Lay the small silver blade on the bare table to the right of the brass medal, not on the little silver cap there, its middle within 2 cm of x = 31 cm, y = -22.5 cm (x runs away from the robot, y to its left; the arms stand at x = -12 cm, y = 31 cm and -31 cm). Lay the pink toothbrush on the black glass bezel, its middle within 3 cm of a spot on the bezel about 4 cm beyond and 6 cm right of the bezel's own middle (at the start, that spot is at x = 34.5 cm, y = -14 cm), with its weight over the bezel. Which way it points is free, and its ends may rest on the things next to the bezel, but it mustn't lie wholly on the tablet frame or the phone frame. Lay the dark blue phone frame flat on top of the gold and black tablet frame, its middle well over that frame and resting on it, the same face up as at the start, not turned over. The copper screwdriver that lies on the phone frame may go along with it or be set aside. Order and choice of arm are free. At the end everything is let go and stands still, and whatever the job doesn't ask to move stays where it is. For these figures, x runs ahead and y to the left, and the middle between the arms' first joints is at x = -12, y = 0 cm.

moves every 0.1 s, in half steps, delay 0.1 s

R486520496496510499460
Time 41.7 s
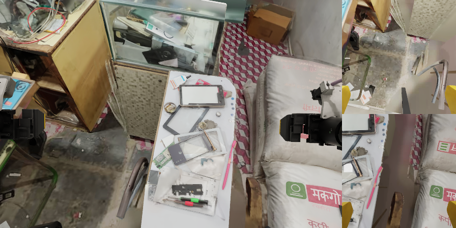C563 R584630310499587549600501500094 L409627312501587549600500500094

R473538490492520501460
R456562483488538502460
R450572477486554503463
R444586472482570504476
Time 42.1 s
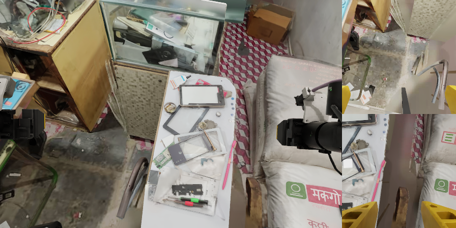C563 R575641307502592540600501493024 L409627312501587549600500500094

R443594475482580504494
R442598477485586505500
R441602480485590507500
R438606479484592510500
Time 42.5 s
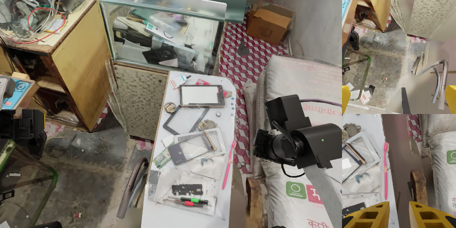C563 R563658302511596524593499462018 L409627312501587549600500500094

R434606478485590513500
R431608477488590515500
R428610475487588517500
R439614476485584520500
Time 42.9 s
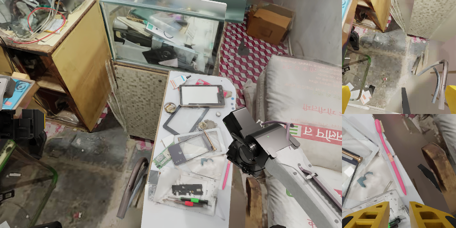C563 R552676299513599511571499430018 L409627312501587549600500500094

R448616477486580522500
R466602480487570519500
R477590482489560516500
R487564487492546513500
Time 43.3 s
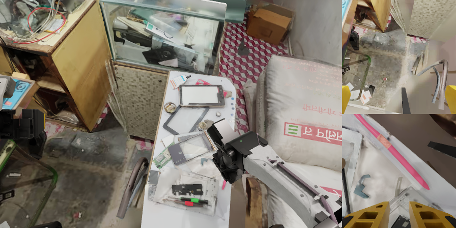C563 R546694297505600503544501410018 L409627312501587549600500500094

R494546489492534509500
R496524495494522506500
R499512498495516504500
R500506500499510503500
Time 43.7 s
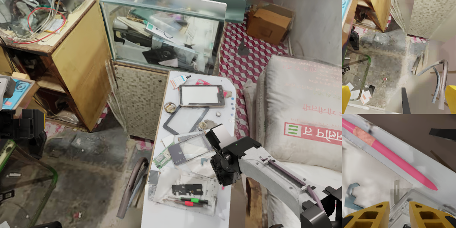C563 R545699295502600500534499406018 L409627312501587549600500500094

R501506502498508501500
R503506501498506501500
R503504501498506501500
R503504501498506501500
R503504501500506500500
R503504501500506500500
R503504501500506500500
R501504504500506500500
R501504504500506500500
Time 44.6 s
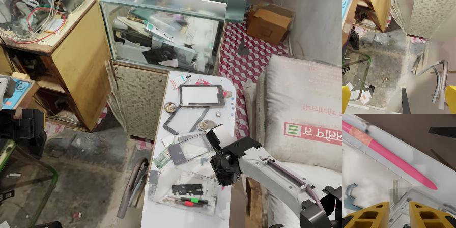C563 R544700295501600500533499405018 L409627312501587549600500500094

R503504501
R503504501
R503504501
R503504501
R503504501
hold
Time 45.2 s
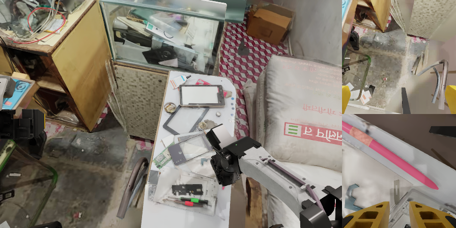C563 R545700295501600500531500405018 L409627312501587549600500500094

hold
hold
hold
hold
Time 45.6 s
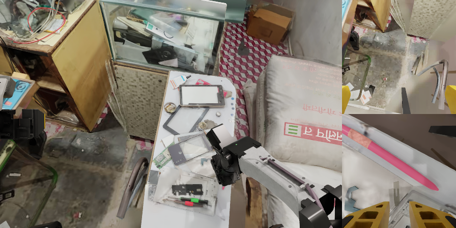C563 R545700295501600499530499405018 L409627312501587549600500500094

R501504504
R502510506
R502512506498498501500
R503512503
R501514504500494500500
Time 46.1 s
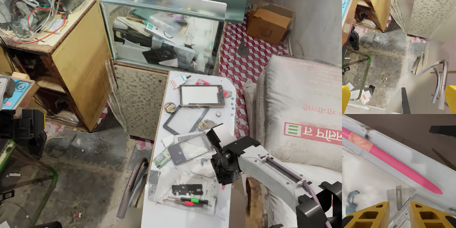C563 R545702297501600499529499404018 L409627312501587549600500500094

R501512502500492500500
R500514500500492500500
R500514500500492500500
R502514499498494501500
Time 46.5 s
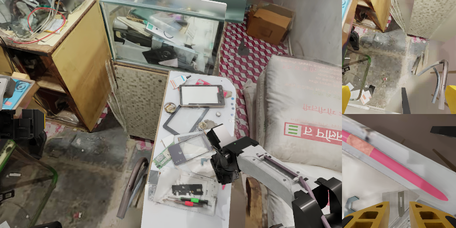C563 R545704297501600500530500405018 L409627312501587549600500500094

R502514499498494501500
R500516500
R499514498
R499514496
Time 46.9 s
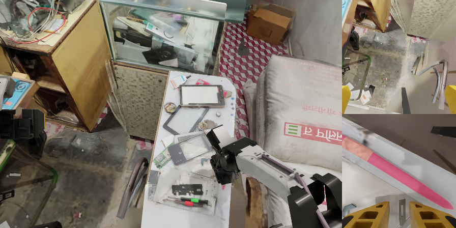C563 R545707297501600499531499405018 L409627312501587549600500500094

R499514498
R499514498
R500500500500500500500
hold
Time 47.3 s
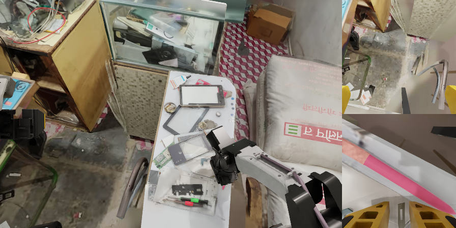C563 R546708297501600500531499405018 L409627312501587549600500500094

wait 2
R500500500500500500495
R500500500500500500495
R500500500500500500493
R500500500500500500494
R500500500500500500495
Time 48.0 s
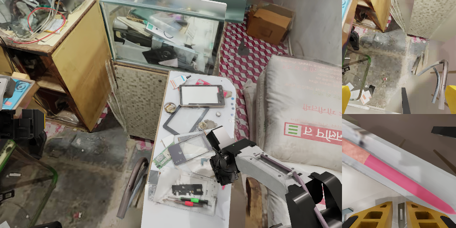C563 R546708297501600500531500405008 L409627312501587549600500500094

R500500500500500500495
R500500500500500500495
R500502500500500500495
hold
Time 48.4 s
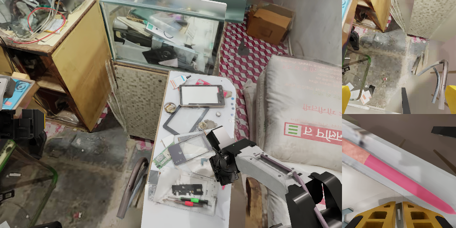C563 R546708297501600500531500405005 L409627312501587549600500500094

hold
R501482502500500500506
R501462504
R505440534503494501500
R505420572508486504500
R507424628513472506500
R517446652510460505500
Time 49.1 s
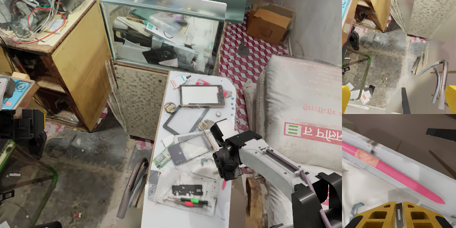C563 R548699304502600498531498405005 L409627312501587549600500500094

R526470660505452503500
R530474659505446503500
R528470659507442502500
R526468660508442504500
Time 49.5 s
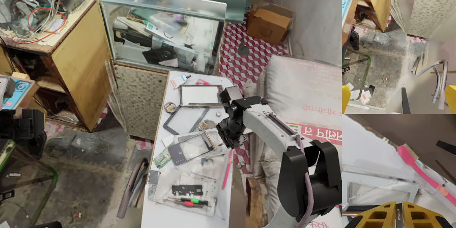C563 R554697330501600497549497413005 L409627312501587549600500500094

R521492632507450502500
R517516606507456502500
R506534555503468501500
R501538527503478501500
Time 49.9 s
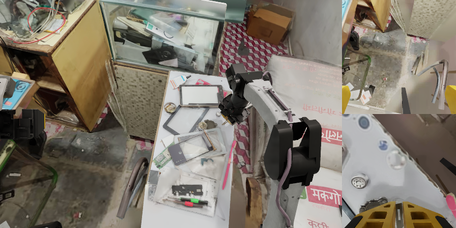C563 R558700347501600498564498424005 L409627312501587549600500500094

R496518514504486501500
R498504507503492501500
R497502499498494501500
hold
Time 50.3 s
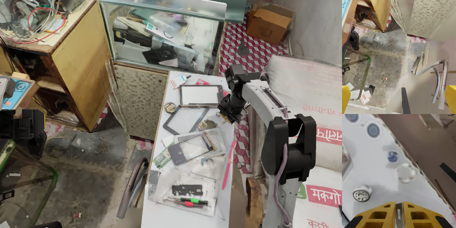C563 R557702349501600500567500426005 L409627312501587549600500500094

hold
R497506503498494501500
R494510506498492501500
R492510509500492500500
R492506513503492501500
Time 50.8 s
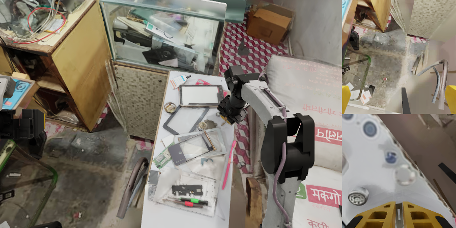C563 R558705348501600497568497427005 L409627312501587549600500500094

R491504516504492501500
R491504516504492501500
R492508513503492501500
R492508513503492501500
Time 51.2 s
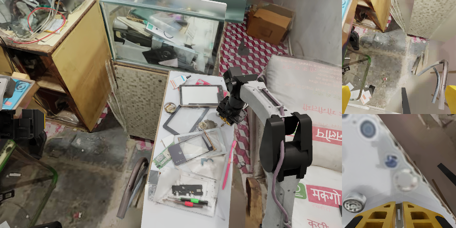C563 R557707348501600497569497428005 L409627312501587549600500500094

R492508513504492501500
R492508513504494501500
R500500500500500500500
hold
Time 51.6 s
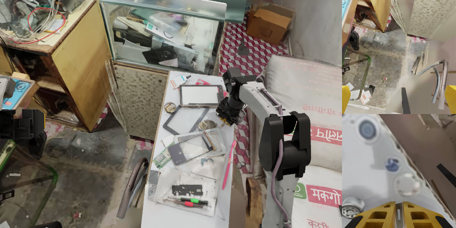C563 R557708348501600497570497429005 L409627312501587549600500500094

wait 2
R498500501500500500514
R498500501500500500512
R498500501500500500506
hold
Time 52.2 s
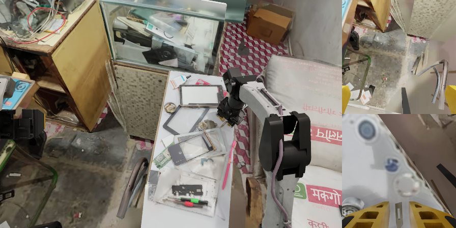C563 R558708348501600497570497429017 L409627312501587549600500500094

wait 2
R499476503
R497452505
R497408503503490501506
R494372508509480501506
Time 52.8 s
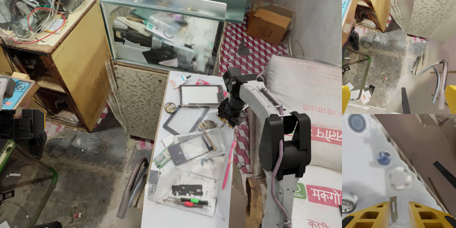C563 R558705346502600492570493429019 L409627312501587549600500500094

R494380456513468502500
R492392408518458504500
R493418355515452501500
R490450337511448501500
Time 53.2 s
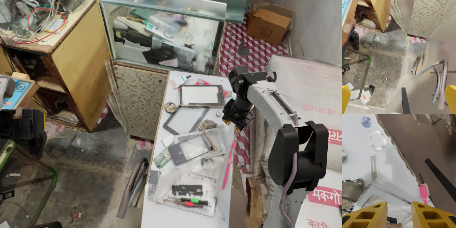C563 R559691331502600494580495440022 L409627312501587549600500500094

R490476332506448500500
R493488336506448498500
R493520386506458498500
R491550436508466499500
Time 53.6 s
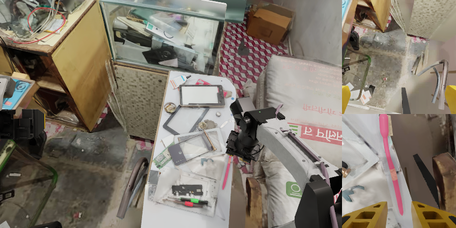C563 R557691303502600495592496461022 L409627312501587549600500500094

R494558477504478499500
R497546486501486497500
R498522501501492497500
R499510496499492496500
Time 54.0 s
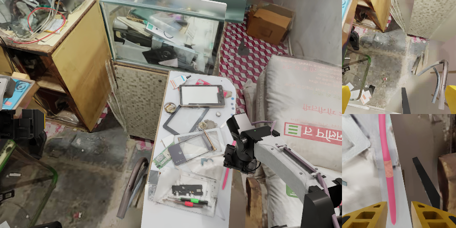C563 R556700301502600497594497467022 L409627312501587549600500500094

R499500496501494497500
R499498498503494497500
R499498498503494497500
R497496499503494497500
R497496499504494499500
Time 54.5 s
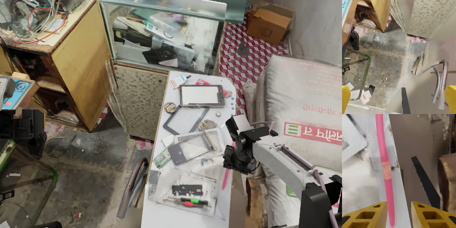C563 R557700301502600496594497467022 L409627312501587549600500500094

R497496499504494499500
R497496499502494499500
R498496501504494499500
R498496501504494499500
R498496501504494499500
R498494501502494499500
R497496499502494499500
R498496501
R498496501
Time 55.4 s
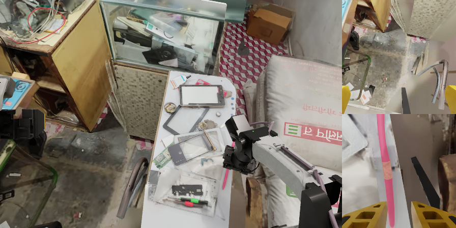C563 R557700301502600496595497468022 L409627312501587549600500500094

R498496501
R497496499
R498494501
R500496500
R500496500
R500496500
R500496500
R500496500
R500496500
R497500503
R494502506504500499500
R491504510
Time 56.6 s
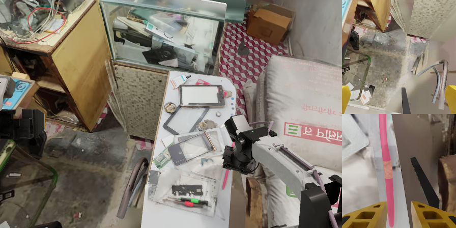C563 R556701301503600497595497470022 L409627312500587549600500500094

R492508509
R493514511502502499500
R492516509
R495520504
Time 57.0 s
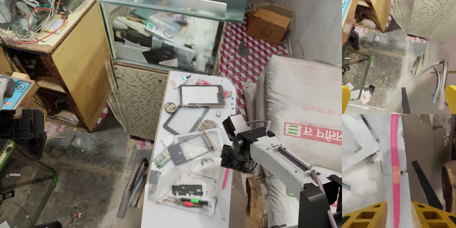C563 R555701303502600500596498472022 L409627312500587549600500500094

R498522501497504499500
R500522500
R501524497
R501526496497504499500
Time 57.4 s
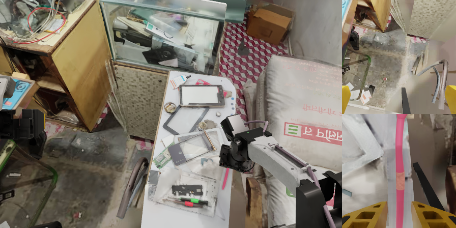C563 R554703304502600501596498472022 L409627312500587549600500500094

R501526496
R502526493
R501526496
R501524496
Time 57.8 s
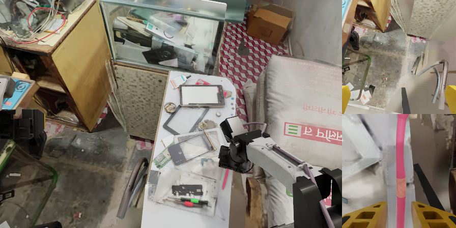C563 R554706304502600502596498472022 L409627312500587549600500500094

R501524496
R501524496
R503524495
R503526495
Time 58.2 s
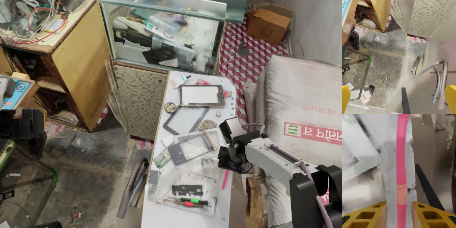C563 R554708304502600502596498472022 L409627312500587549600500500094

R500500500500500500500
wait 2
R500498500
R500496500
R500496500
R500496500500500500495
R500496500500500500495
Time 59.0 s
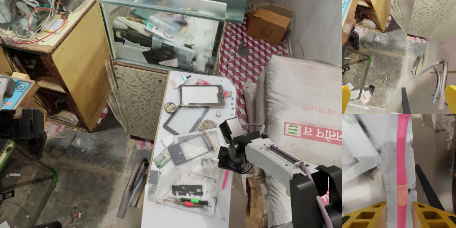C563 R554708304502600502596499472021 L409627312500587549600500500094

R500496500500500500492
R500496500500500500492
R502496499500500500493
R501496502500500500495
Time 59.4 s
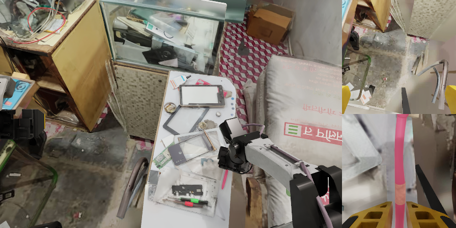C563 R554708304502600502596498472009 L409627312500587549600500500094

R501498502500500500495
R499498503500500500495
R499498503501502502495
R499498503501502502495
